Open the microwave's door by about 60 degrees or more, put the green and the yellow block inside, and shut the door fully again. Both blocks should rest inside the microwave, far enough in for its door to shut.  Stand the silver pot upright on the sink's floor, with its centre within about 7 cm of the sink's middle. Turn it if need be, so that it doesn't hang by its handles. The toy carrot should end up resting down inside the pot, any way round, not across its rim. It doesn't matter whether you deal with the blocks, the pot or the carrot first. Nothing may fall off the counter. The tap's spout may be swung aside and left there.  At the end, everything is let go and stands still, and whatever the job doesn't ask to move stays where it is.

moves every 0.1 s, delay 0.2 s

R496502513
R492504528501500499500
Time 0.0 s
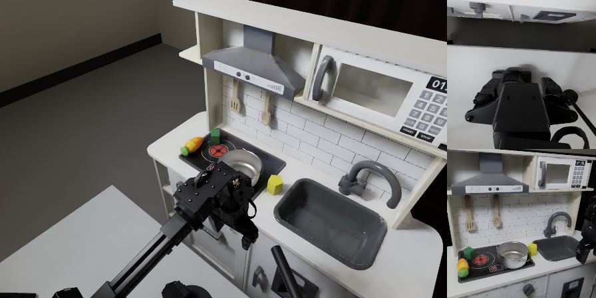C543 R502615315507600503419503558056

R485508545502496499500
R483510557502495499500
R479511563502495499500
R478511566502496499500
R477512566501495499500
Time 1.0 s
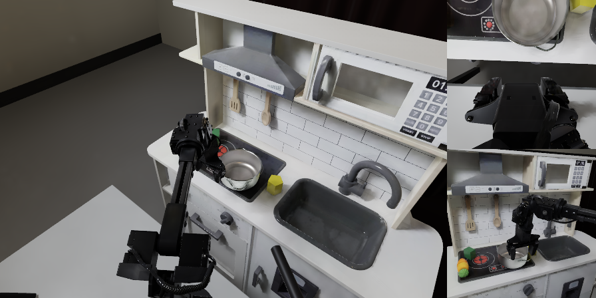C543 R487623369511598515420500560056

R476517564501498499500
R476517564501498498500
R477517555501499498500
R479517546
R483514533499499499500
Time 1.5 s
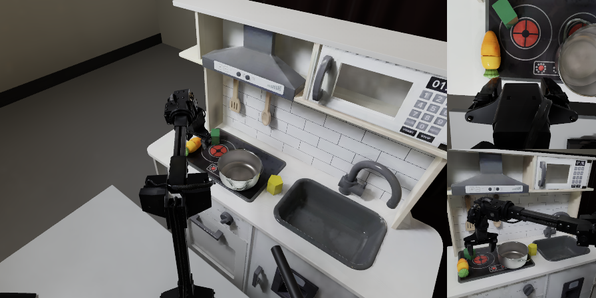C543 R478626399513597522419498559056

R486512525
R490509512
R493506505
R495504501
R495502501
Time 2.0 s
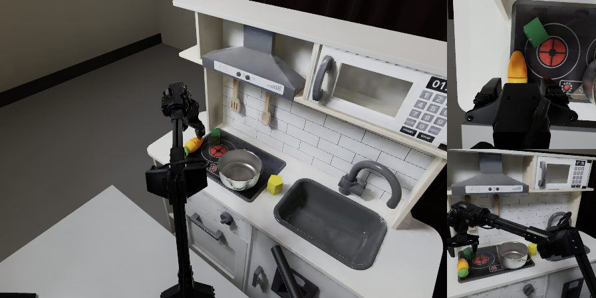C543 R475629407513597521419498558056

R495502501
R495501501
R497501500
hold
hold
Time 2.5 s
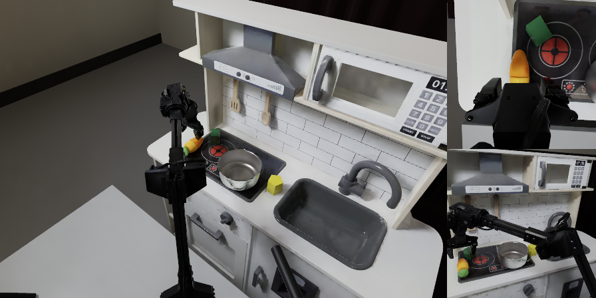C543 R474629407513597521419498558056

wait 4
R498509500501500499500
R498518500
R496523500
R497526499500499500500
R498521499
R500516499
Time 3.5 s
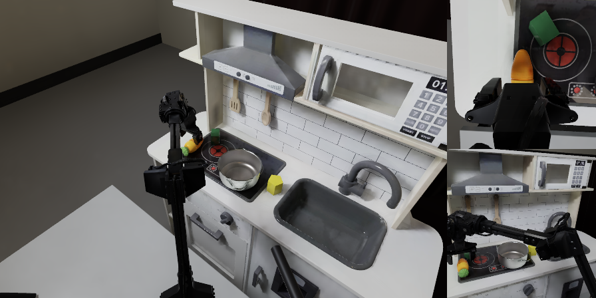C543 R473637408514596522419498558056

R500508500500499500467
R501503499500499500467
R500500500500500500480
R500501500500500500490
R500501500500500500491
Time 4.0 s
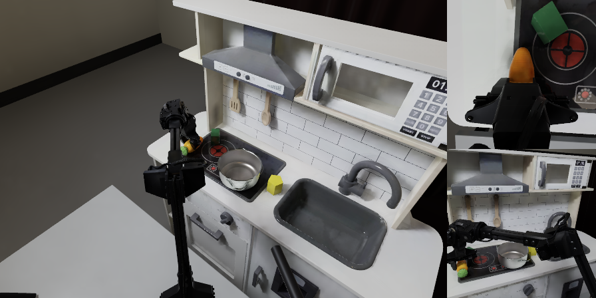C543 R473641408514596522419498558033

R501500500500500500491
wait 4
R500485500
R500471499
R508456492500496500490
R516446488502491501490
R535462473502484501490
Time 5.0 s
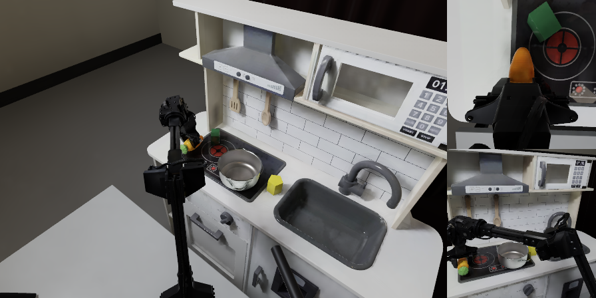C543 R473633405515597519416502553033

R549480463503479502490
R561491455502481501490
R560493456502481501490
R550492461502483501490
R546493466502486501490
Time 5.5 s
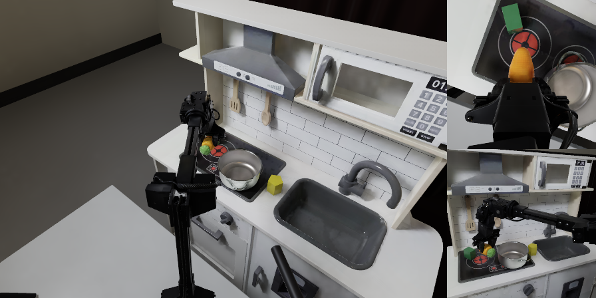C543 R493626389505597523402501518033

R534495475502491501490
R525495482502495500490
R513497491502497500490
R505497497
R501498500
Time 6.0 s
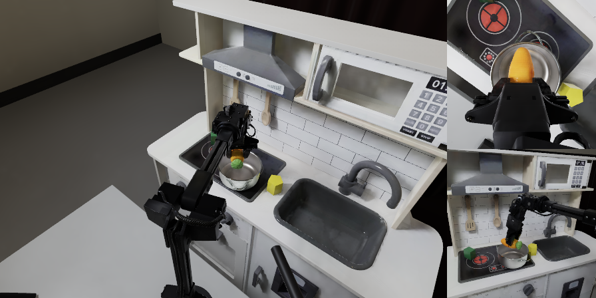C543 R508625378501597524400501500033

R501498500
R500497500
R500497500
hold
hold
hold
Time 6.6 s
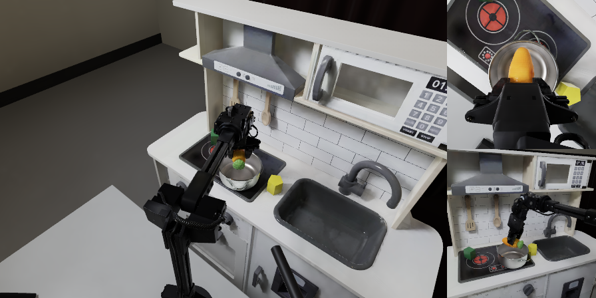C543 R508625378500597525400500500033

hold
R501511500
R501522500
R501530498498501501490
R501532498
R502529499
R502523499
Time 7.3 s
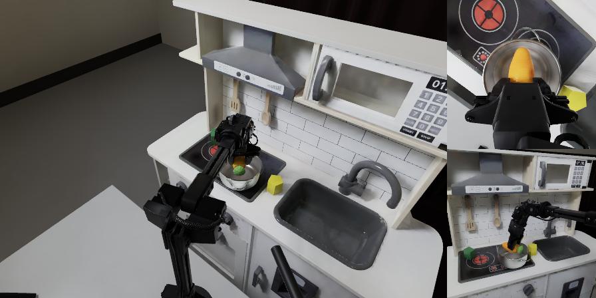C543 R509634378501596528400501501033

R500515499
R500507499
R500503499
R500502500
R500503500
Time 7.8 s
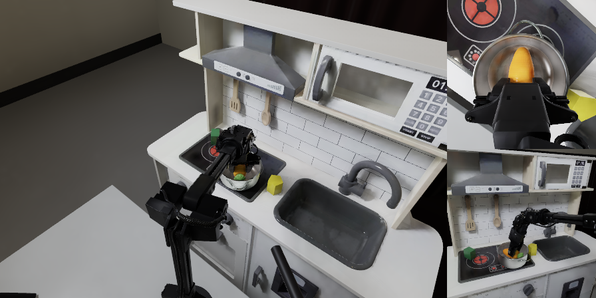C543 R509638378501596527400501501033

R500503500
hold
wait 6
R500500500500501500514
R500499500501501500513
R500486500500501500509
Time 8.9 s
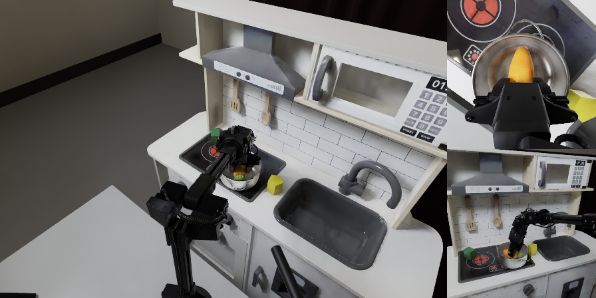C543 R509638378500596526400500501036

R500473499
R496459499500498499484
R495448501501497497484
R482447499501489493491
R471453497501481489500
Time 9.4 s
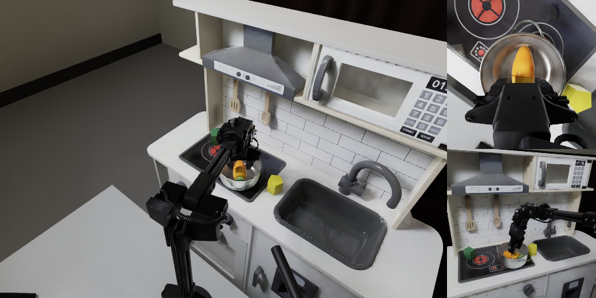C543 R509626376500597522400500498030

R468488497500481489500
R472518497500484491500
R481525497500489494500
R487520497499492496500
R493507499500495497500
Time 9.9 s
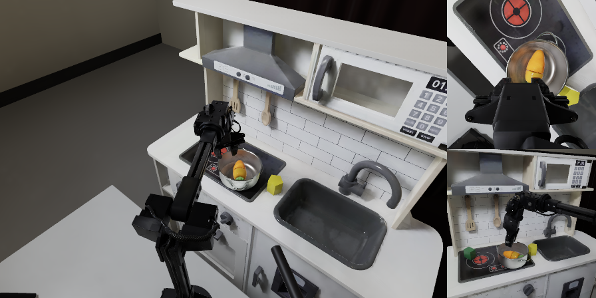C543 R498625375507597523404513476030

R496500499501498498500
R499497500
R500497500
R499497500
R499497500
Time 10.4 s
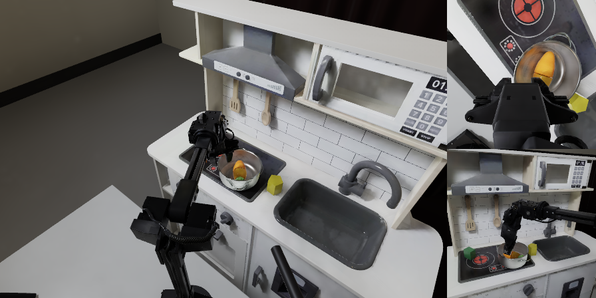C543 R497627375508597523405515473030

R499498500
hold
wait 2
R499510499
R498519499
R499523499
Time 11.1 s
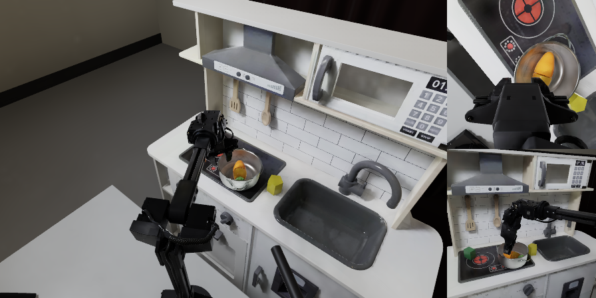C543 R496627375509596525405517472030

R501522500
R502514500498500501471
R501506499498500501471
R501502500499501500485
R501502500
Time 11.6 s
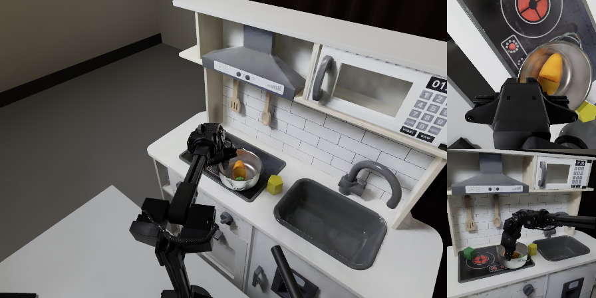C543 R496634375509596526406517470005

R501502500
R501502500
R501492499
R500481500
R500473500
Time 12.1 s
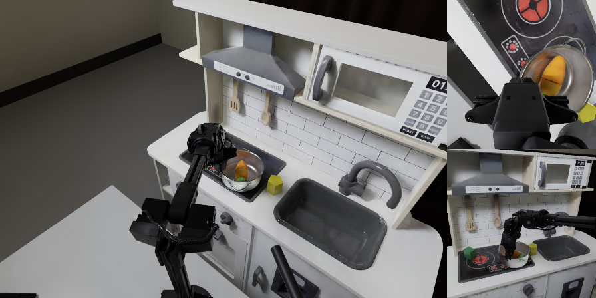C543 R496634375510596526406517470005

R500467502
R501471503
R500476503
R500485501
R500491501
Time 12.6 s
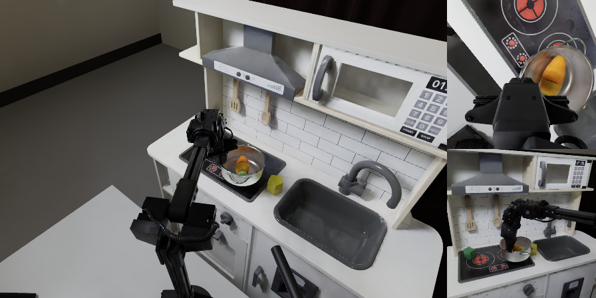C543 R496625374509597521405515471005

R501494501
R501494501
R500494501
R500494501
R500496500
R500497500
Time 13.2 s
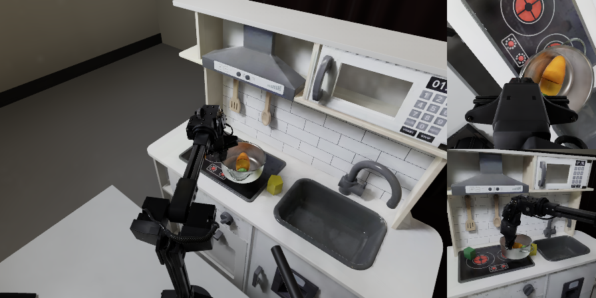C543 R496623375509597521405515471005

hold
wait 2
R512495497501507500496
R523493494500515500496
R538491490500526500496
R551491487500534500496
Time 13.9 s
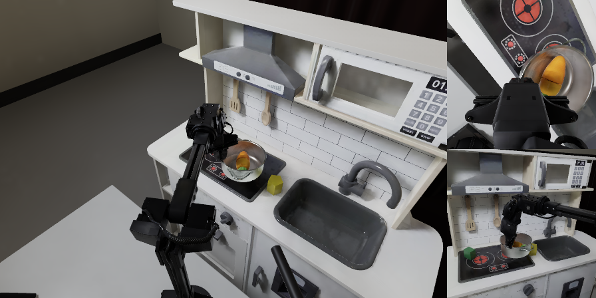C543 R498621374510597522404515477005

R558494485500537500496
R558499485499537500496
R559506484498537500496
R558511484498537500496
R558515483498538500496
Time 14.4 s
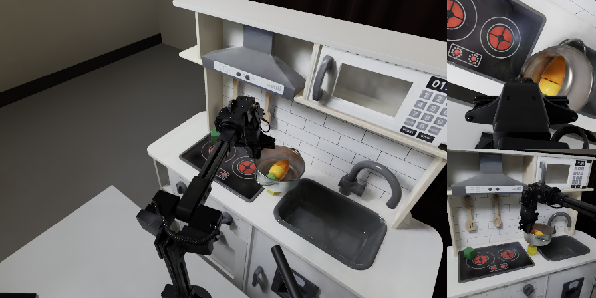C543 R523616368522596515408515537005

R558518483498537501496
R557525483498537501496
R557530482498537501496
R549538484498531502496
R541543486498526502496
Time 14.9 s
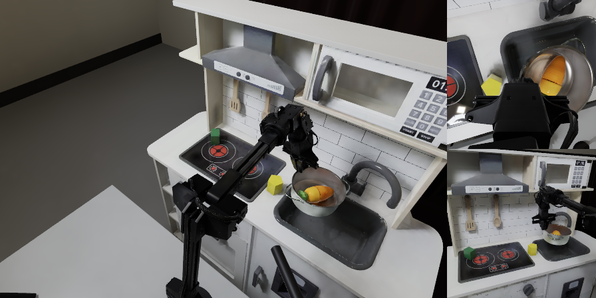C543 R550623362526597500450514585005

R523545491497514501496
R509545496498504500496
R500542498
R498541497498501502496
R499533498
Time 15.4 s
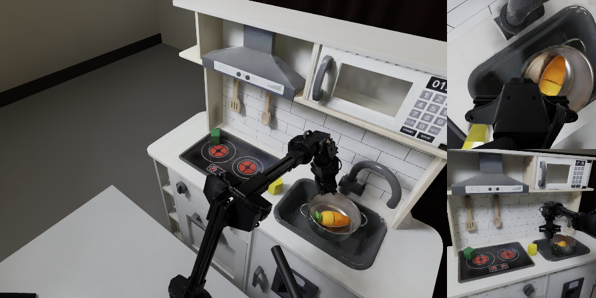C543 R561643359525597493470514594005

R499527497
R499516498
R499510498
R499508498
R498508498
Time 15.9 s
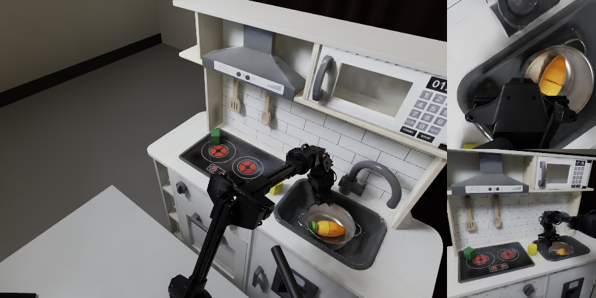C543 R562649360525597493470515594005

R498508498
R498508498
R498506498
R499504499
R499503499
R499503499
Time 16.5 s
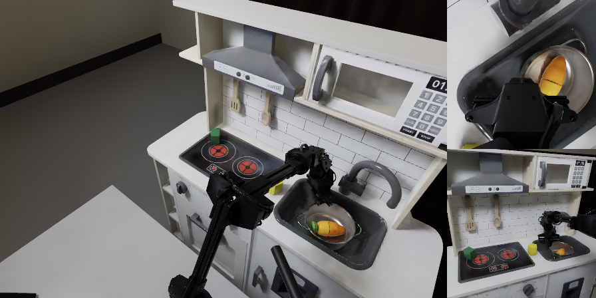C543 R561649359526596493470515594005

R500502499
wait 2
R499501500500500500516
R500501499500500500516
R500486501500499500512
R501468502
R493455498502499497518
R488445497505497494518
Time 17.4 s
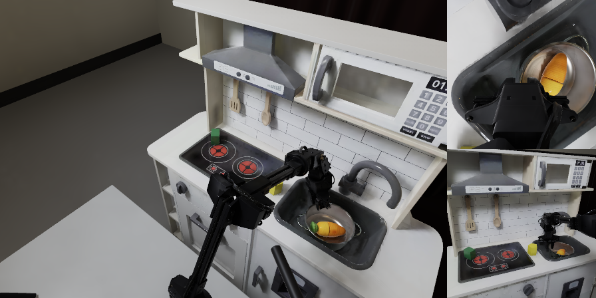C543 R560650358522597489471517594020

R473440491510493488510
R461443485513490484500
R457438485515488481500
R459434490515487479500
R465430496516487478500
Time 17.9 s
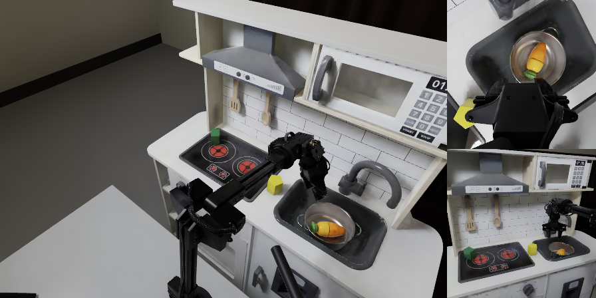C543 R546622351542590509464507593037

R469428500516486478500
R477428506516486479500
R482427512515487480500
R489426517515488480500
R493426520514488481500
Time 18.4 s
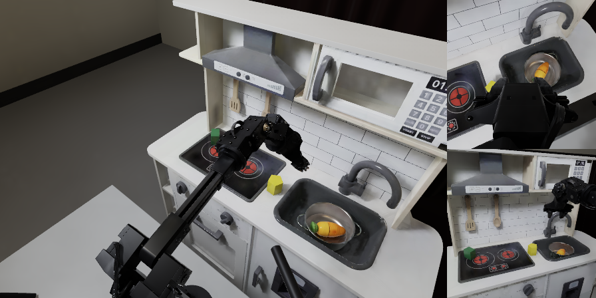C543 R536596352561571535450501586037

R504439523511491485500
R513451525509493488500
R521475527503496494500
R525488524
R522494518
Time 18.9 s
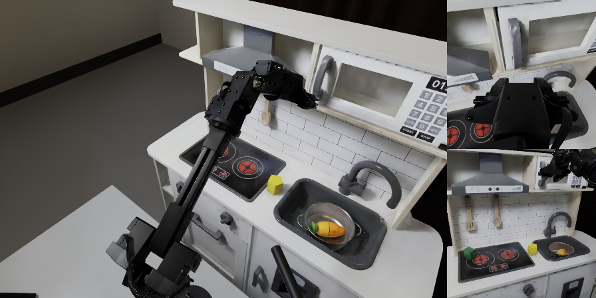C543 R538568365568546557436499577037

R520496514
R511497506500500499470
R504498501500500499470
R499496498500499499483
R498495498500499499493
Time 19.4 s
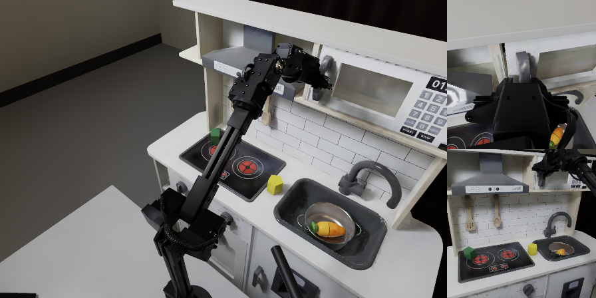C543 R545567370569546556437500578015

R498496499500499499493
R497495500501499499493
R498496499
R499497499
R499497499
R499498499
R500498499
hold
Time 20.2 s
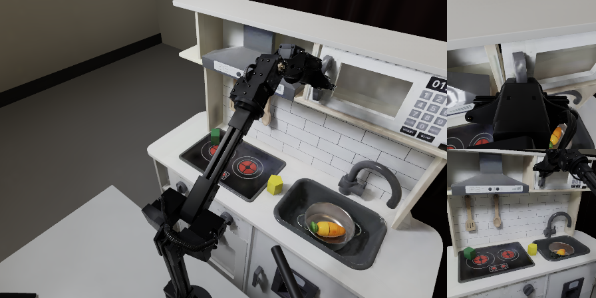C543 R545567370569546556437500577015

R493502491498500500490
R486504483497500500490
R478506470495500500490
R473507457494500501490
R474508448493501501490
R476509444492501502490
R480508443493501502490
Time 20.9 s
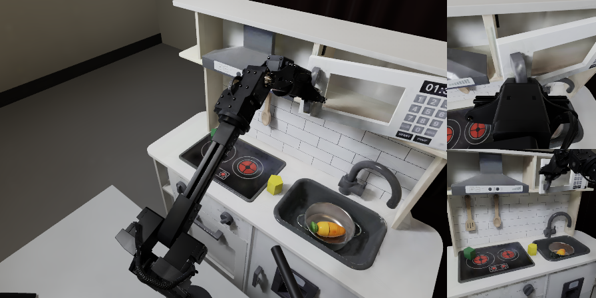C543 R536571355567552554434507575018

R485507444493501503490
R490506447493502504490
R493505449493502504490
R496505450493503504508
R498505449493504503500
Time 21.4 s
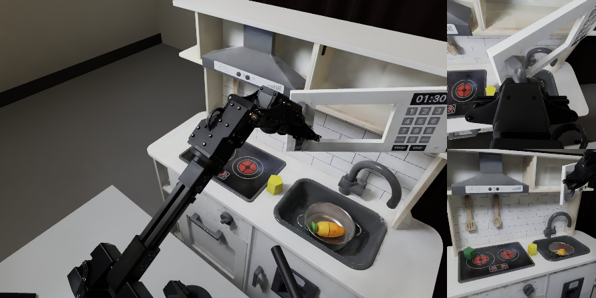C543 R530574335561562550430513570019

R501504448493505503514
R505505451494505504500
R509506453494504505500
R513506454494504505492
R512504463495504504491
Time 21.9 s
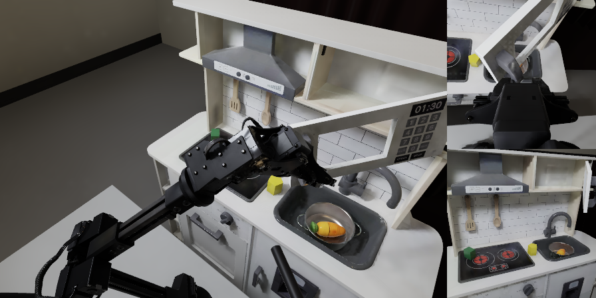C543 R529577313556571542427520565031

R512505471496504505494
R509504484499503503500
R507504493501503502500
R505503498
R505504498
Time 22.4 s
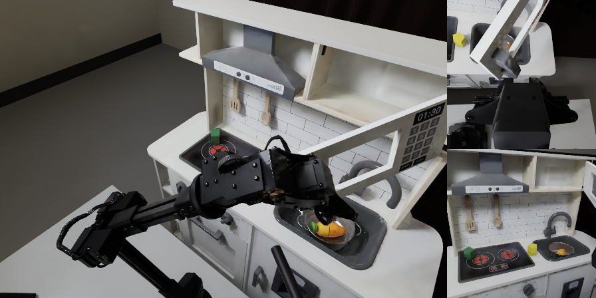C543 R531577303554576535427522564024

R505503498
R505503498
R504503499
R504503499
R504502499
R497501501
R490500504
R488499509
R486498514
R495499513
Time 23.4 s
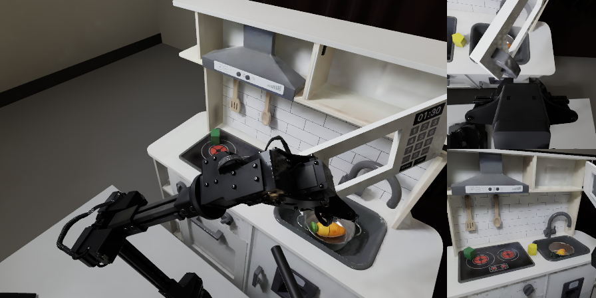C543 R531577303554576535428520567024

R502500512
R506501508
R507499505
R508500496
R509501489
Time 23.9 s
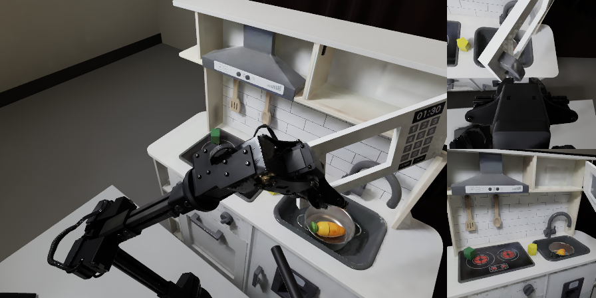C543 R530577307555576535427522565024

R510503486
R511504484501502502500
R510504488501503502500
R509503493501503501500
R507503497
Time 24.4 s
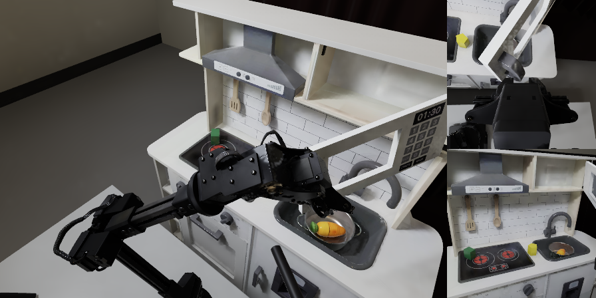C543 R531577304554576536426523563024

R507503498
R507503498
R507502498
R507502498
R507503498
R509504490
R511505483501503501500
R506505484506512506500
R501504489510518510500
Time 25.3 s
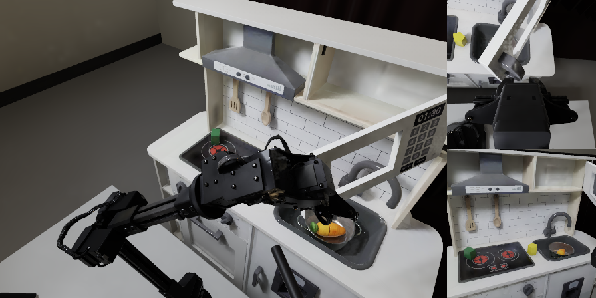C543 R532577301555576535427524564024

R491503494510521512500
R483503496509523513500
R467504506502515512500
R453505517496506510500
R450508532495495506500
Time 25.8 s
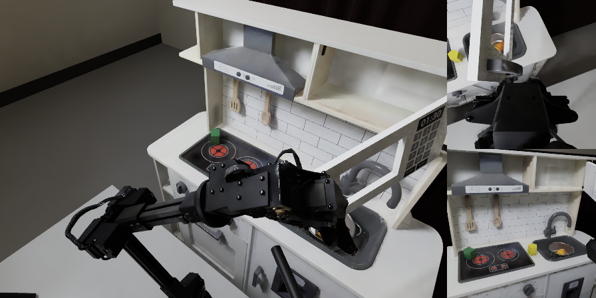C543 R530579297551582527454499589024

R453514542496487504500
R471516547499485501533
R484515552500484499533
R500522563502482496521
R509529575503480495500
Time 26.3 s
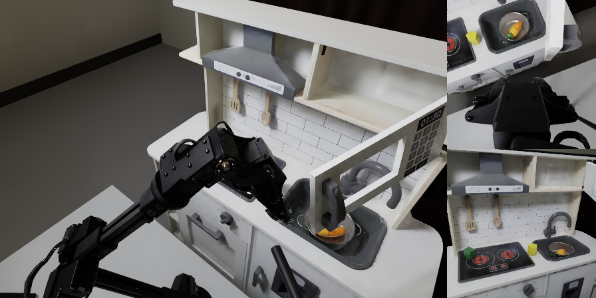C543 R516583312543586528448499585052

R514538580504480495500
R514545577503481496500
R511550560500486499500
R513547547500490498500
R514551543500491498500
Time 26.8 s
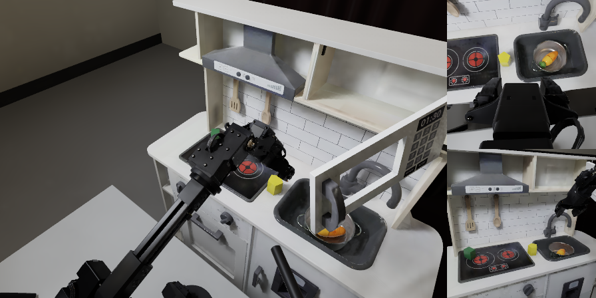C543 R524598344543577547428498569056

R513553542500491498500
R510549535499492499500
R508545530498494500500
R505534521499495500500
R502525515499496500500
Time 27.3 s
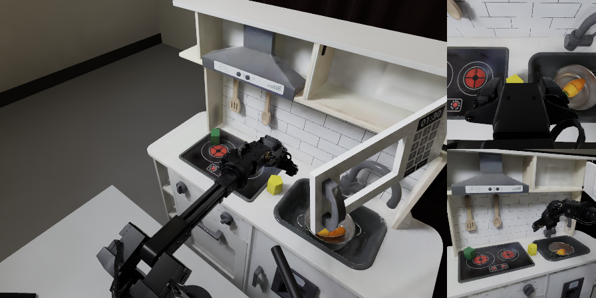C543 R533620364541573555421499561056

R499513506
R497505501
R497501499
R497501499
R496501498
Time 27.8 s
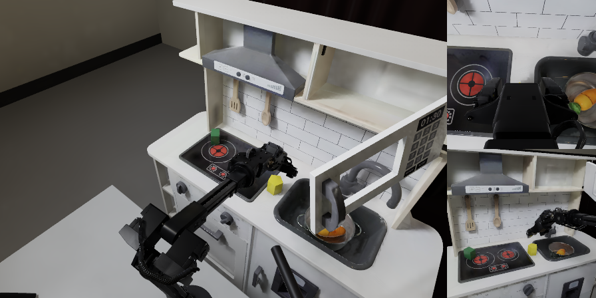C543 R534626369539573556419499558056

R497500498
R498499499
hold
hold
hold
hold
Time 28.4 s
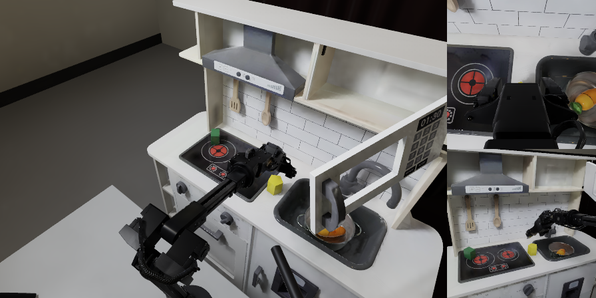C543 R533627369539573556418499558056

R499511500
R499520500
R498527501499499500500
R498529501
R499526501
R499519500
R500510500500500500471
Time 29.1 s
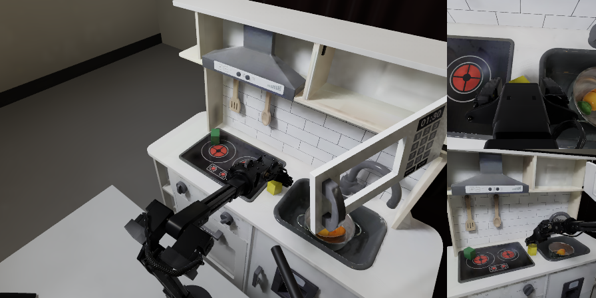C543 R533638369539573556418500557056

R500504500500500500471
R500501500500500500482
R500502500499500500490
R500502500500500500490
R500502500500500501490
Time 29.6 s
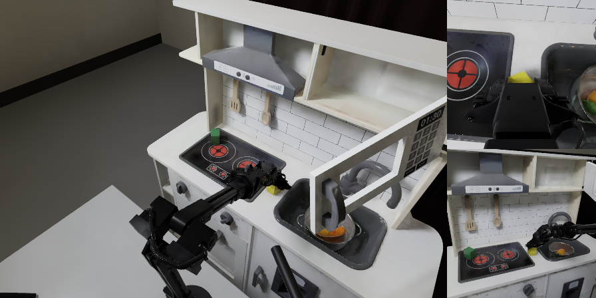C543 R533640369539573556417501556038

hold
hold
hold
hold
R500485499
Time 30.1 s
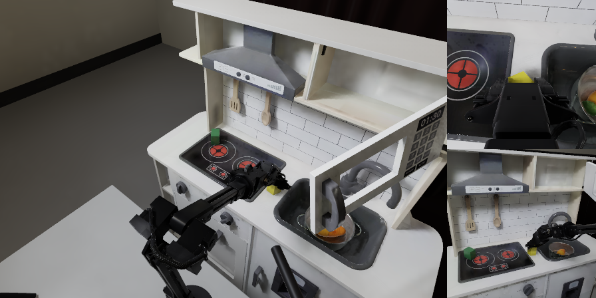C543 R533640369539573556417500556038

R500471499
R500450491502502498490
R501435485504504495490
R504425475509507492490
R505429466510509491490
R511431463510511490490
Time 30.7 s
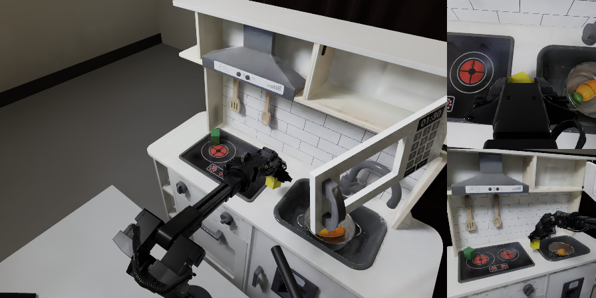C543 R530620362541573554420501559038

R517428465510511489490
R524429471510512489490
R530430476510512489490
R537436486509511491490
R542440492508511492490
